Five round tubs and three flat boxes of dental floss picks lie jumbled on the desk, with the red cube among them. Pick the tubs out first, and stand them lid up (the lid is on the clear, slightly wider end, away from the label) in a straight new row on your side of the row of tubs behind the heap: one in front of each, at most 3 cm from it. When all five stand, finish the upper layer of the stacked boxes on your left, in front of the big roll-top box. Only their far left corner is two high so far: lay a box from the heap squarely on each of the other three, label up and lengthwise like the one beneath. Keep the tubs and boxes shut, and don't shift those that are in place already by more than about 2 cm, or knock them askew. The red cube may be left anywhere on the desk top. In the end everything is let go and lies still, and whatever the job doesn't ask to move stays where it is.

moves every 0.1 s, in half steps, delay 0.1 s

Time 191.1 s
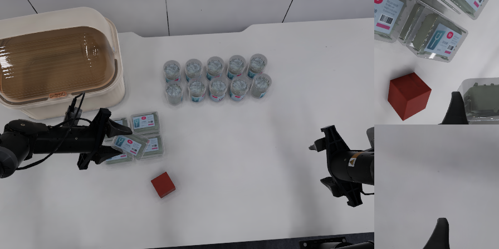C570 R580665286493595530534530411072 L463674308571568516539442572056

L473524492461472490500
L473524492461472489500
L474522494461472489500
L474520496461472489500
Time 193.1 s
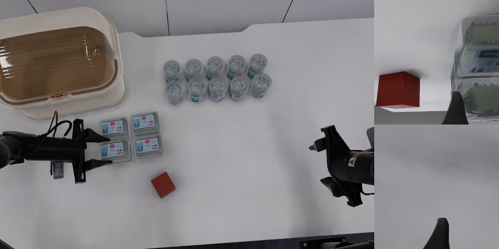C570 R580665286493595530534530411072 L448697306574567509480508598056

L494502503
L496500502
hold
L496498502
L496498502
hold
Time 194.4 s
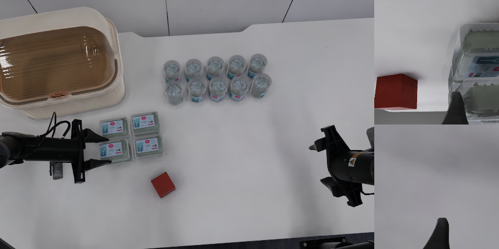C570 R580665286493595530534530411072 L447698306574566510479508597056

L502518500
L502520500
L500520502
L500522502
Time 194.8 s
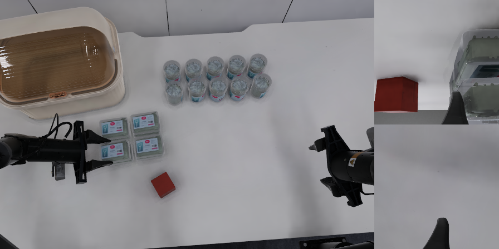C570 R580665286493595530534530411072 L448700306575565510479509597056

L498520502
L498514502
L498508502
L498506502
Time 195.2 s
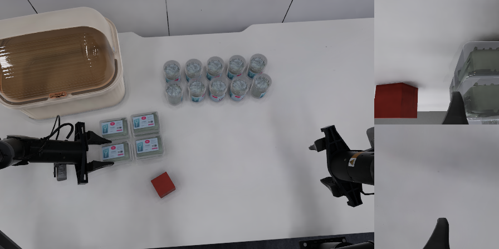C570 R580665286493595530534530411072 L448702306575565510479509597056

L498506502
L498504500
L498504500
L498504500
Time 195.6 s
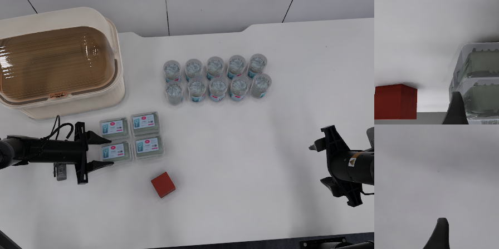C570 R580665286493595530534530411072 L447702306575565510479509597056

hold
L498504500500498502514
L498504500500498502510
hold
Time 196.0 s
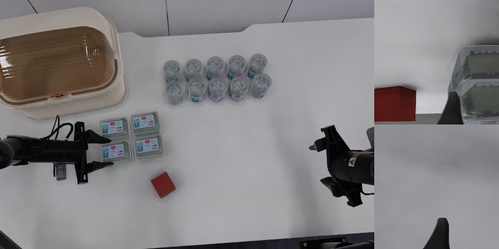C570 R580665286493595530534530411072 L446703307573567511478508597066

L505498494
L507496495
L506496497
L496474496
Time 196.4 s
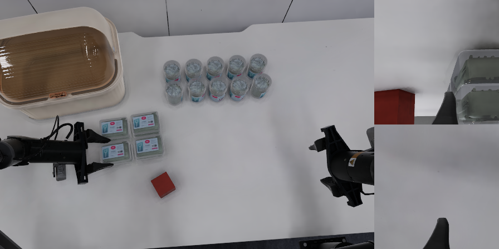C570 R580665286493595530534530411072 L446703307573567511478508597066

L488452495
L480424478500504504500
L475404464497506510500
L481414444496508524500
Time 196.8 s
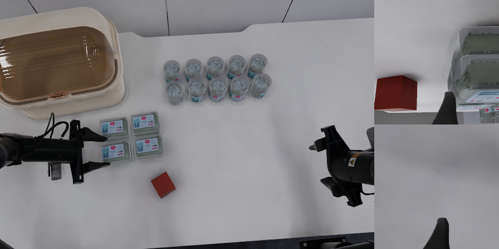C570 R580665286493595530534530411072 L445696306573567511479507597066

L490432429495510534500
L488448435498508542500
L485458446504508545500
L480462458508506547500
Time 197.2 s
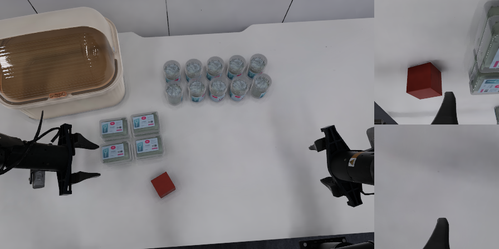C570 R580665286493595530534530411072 L443684296561579507483505598066

L477466462508504549500
L475466462510504549500
L473466461510504547500
L471466459512504547500
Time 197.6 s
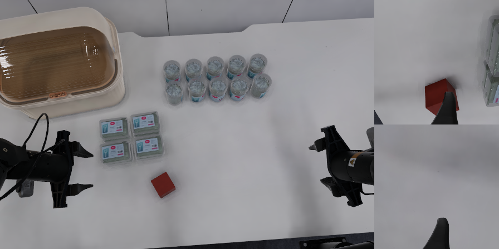C570 R580665286493595530534530411072 L441677289539592508487497599066

L469466459514504547500
L474476476511502533500
L481486492506498519500
L490494503503498508500
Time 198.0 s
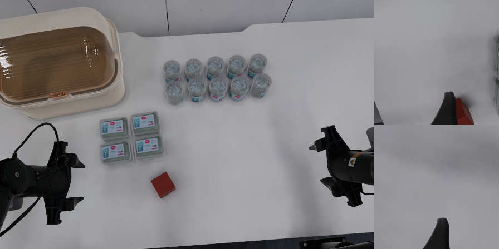C570 R580665286493595530534530411072 L437672282520597511491491599066

L494496503504500504500
L493494505
L493494505
L495496506
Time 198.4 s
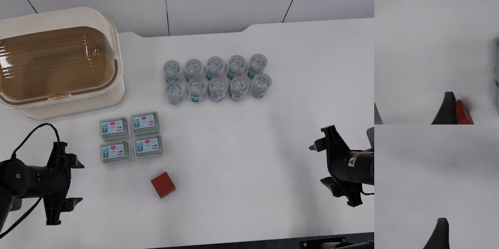C570 R580665286493595530534530411072 L437672282518598511491490599066

L495496506
L498496504
L500498504
L500498504
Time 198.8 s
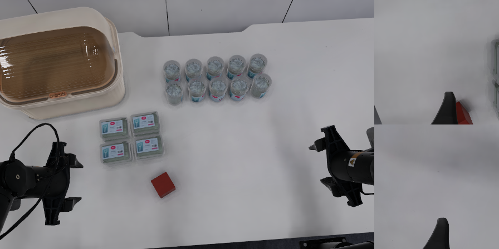C570 R580665286493595530534530411072 L436672282518598512492489599066

hold
hold
hold
hold
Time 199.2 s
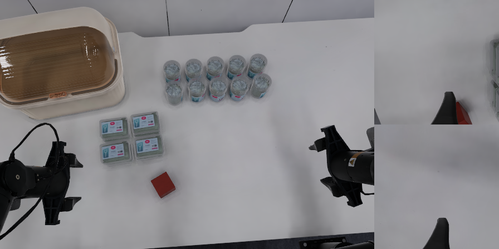C570 R580665286493595530534530411072 L436672282518598512492489599066

hold
hold
hold
hold
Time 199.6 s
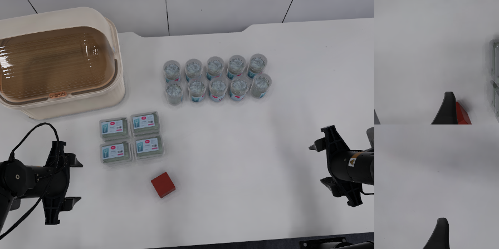C570 R580665286493595530534530411072 L436672282518598512491489599066

hold
hold
hold
hold
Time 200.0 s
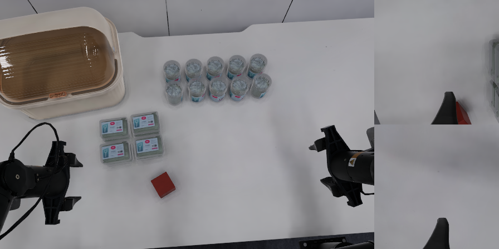C570 R580665286493595530534530411072 L436672282518598512491489599066

done
